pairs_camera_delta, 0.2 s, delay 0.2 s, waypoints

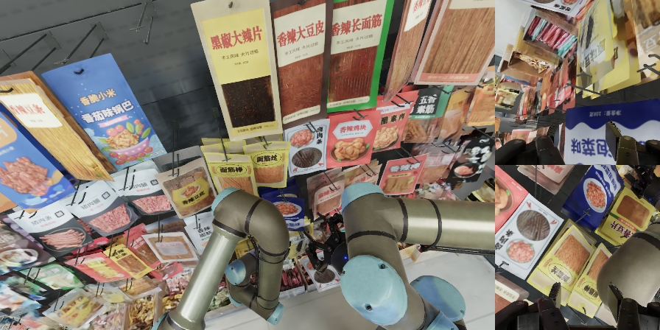R 170 154 636, -32 -32 89, -61 79 6, 55. L 163 341 1131, 69 -18 70, -72 -34 61, 54. Camera 1800, -17 -69 -70

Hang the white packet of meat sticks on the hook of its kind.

R: position x=+0 y=+0 z=+0 rotation rx=+0.1 ry=-0.2 rz=+0.0 grip=-1 | L: position x=+113 y=+117 z=+101 rotation rx=-11.4 ry=-13.9 rz=+12.3 grip=-1
